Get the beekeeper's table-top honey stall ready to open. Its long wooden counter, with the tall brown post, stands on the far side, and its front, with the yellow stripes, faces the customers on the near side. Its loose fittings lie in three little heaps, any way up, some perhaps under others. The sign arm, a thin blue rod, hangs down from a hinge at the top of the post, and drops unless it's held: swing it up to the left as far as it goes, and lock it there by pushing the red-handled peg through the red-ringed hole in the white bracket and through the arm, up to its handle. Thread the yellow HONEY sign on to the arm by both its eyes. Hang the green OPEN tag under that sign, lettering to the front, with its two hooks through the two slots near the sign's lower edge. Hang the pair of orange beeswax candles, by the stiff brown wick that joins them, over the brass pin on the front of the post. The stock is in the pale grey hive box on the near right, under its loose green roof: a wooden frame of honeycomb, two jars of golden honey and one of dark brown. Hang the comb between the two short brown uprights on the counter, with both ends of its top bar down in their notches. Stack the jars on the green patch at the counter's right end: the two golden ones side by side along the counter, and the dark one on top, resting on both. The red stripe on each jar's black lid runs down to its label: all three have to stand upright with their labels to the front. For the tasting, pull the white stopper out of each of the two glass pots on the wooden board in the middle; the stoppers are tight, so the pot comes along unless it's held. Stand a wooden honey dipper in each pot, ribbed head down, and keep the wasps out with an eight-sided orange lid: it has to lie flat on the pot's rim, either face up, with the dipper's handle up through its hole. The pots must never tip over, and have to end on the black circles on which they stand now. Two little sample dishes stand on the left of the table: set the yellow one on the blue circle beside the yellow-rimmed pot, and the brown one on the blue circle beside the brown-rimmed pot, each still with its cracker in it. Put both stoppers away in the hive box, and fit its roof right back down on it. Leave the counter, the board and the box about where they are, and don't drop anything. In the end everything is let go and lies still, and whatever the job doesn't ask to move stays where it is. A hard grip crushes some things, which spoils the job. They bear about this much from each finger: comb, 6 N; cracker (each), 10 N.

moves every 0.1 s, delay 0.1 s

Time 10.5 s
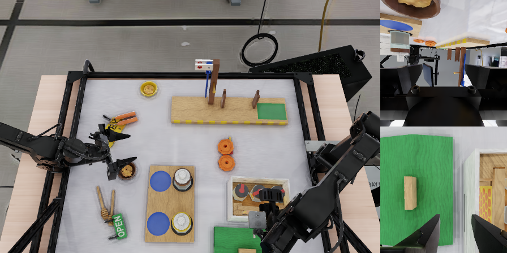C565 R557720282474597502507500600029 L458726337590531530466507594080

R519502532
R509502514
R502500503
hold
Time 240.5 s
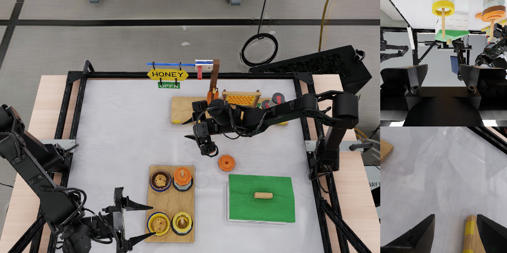C565 R501731352421560506473455585039 L482699275595527515484500599060

R518502480496480491500
R516499483496484494500
R513498487496489496500
R508498493497493498500
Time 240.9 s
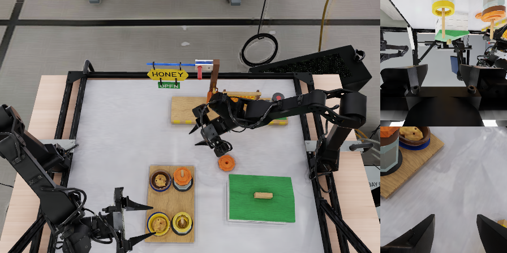C565 R507731345428567485450464579039 L482699275595527515484500599060

R503499497499497499500
hold
hold
hold
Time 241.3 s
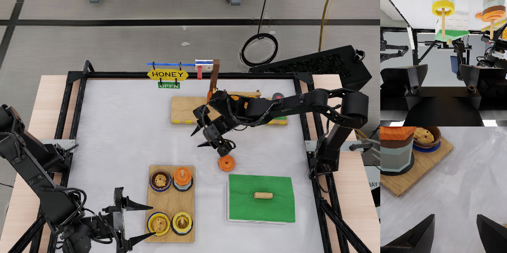C565 R508731344429568482448465578039 L482699275595527515484500599060

hold
R505502499499499499500
R517510497498495495500
R533519494495490490500
R546523490492486487500
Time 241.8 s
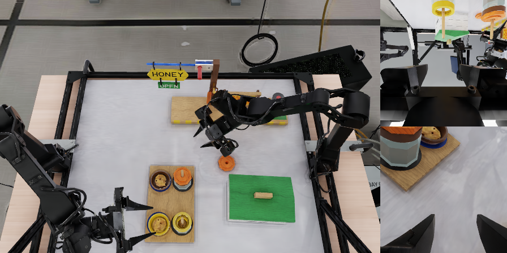C565 R514734343434572476441471575039 L482699275595527515484500599060

R553520485489485487500
R553514482486486489500
R547507482485488492500
R537501484487491495500
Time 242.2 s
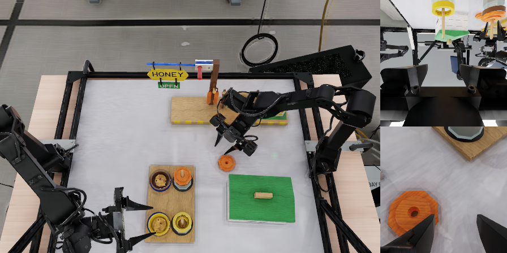C565 R535740337453574452425494565039 L482699275595527515484500599060

R523498489492495497500
R510499495496498499500
R502500499
hold
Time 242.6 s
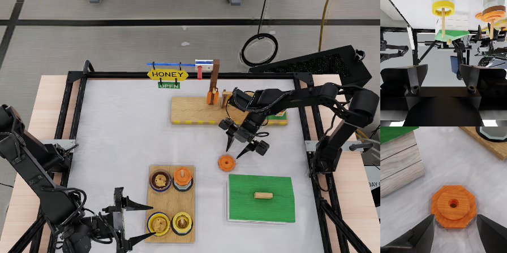C565 R541739335456571445422500562039 L482699275595527515484500599060

hold
hold
R499502498500500500529
R498504497500500500529
